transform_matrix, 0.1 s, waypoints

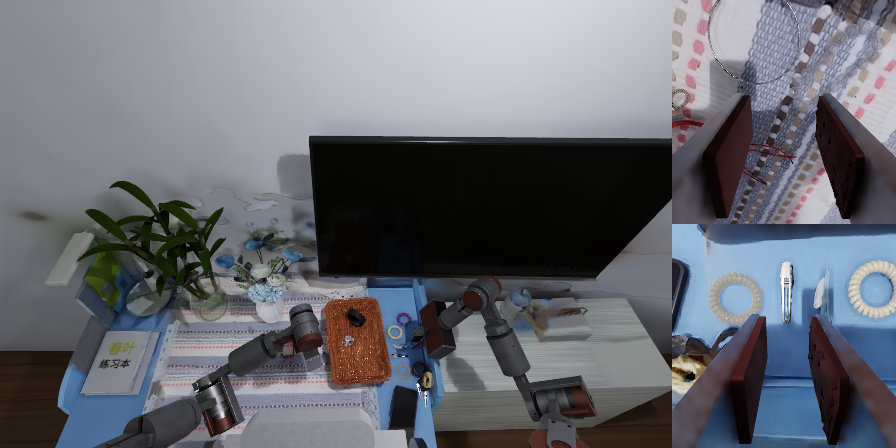R 422 -293 103, 0 37 -93, 100 0 0, 19. L 409 61 60, 0 2 -100, -93 -37 -1, 29. Camera -51 -37 1222, 67 -1 -75, -2 -100 -1
right matrix: 0.005 1.000 0.000 0.422 0.928 -0.005 0.373 -0.293 0.373 -0.002 -0.928 0.103; gripper: 0.019
left matrix: 0.372 -0.928 0.001 0.409 -0.928 -0.372 0.019 0.061 -0.017 -0.008 -1.000 0.060; gripper: 0.029

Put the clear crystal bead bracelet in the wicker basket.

right matrix: 0.003 1.000 0.000 0.423 0.926 -0.003 0.379 -0.291 0.379 -0.001 -0.926 0.104; gripper: 0.017
left matrix: 0.341 -0.940 -0.031 0.386 -0.935 -0.342 0.096 0.066 -0.101 -0.004 -0.995 0.047
